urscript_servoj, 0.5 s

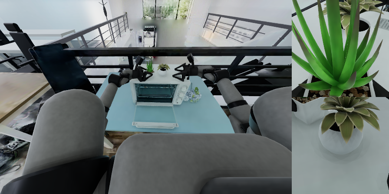R joints -12 36 3 -108 25 25 -66, 597 -140 315, 35 90 -27, 93 -36 0, 89. L joints -10 27 -7 -116 22 30 -48, 600 41 310, 45 -87 -21, -89 -46 1, 50. Torso joints 680. Base. Camera 60 62 642, 68 1 -73, 0 -100 -1
servoj([-0.2110, 0.6351, 0.0478, -1.8928, 0.4345, 0.4292, -1.1561]) # right
rq_move(2) # right
servoj([-0.1696, 0.4685, -0.1233, -2.0274, 0.3775, 0.5207, -0.8311]) # left
rq_move(112) # left
set_torso([0.680])
set_base([0.000, 0.000, 0.0000])

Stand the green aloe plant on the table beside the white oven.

servoj([-0.2121, 0.4685, -0.0973, -2.0743, 0.4128, 0.6161, -0.8270]) # left
rq_move(129) # left
set_base([0.000, 0.000, 0.0001])
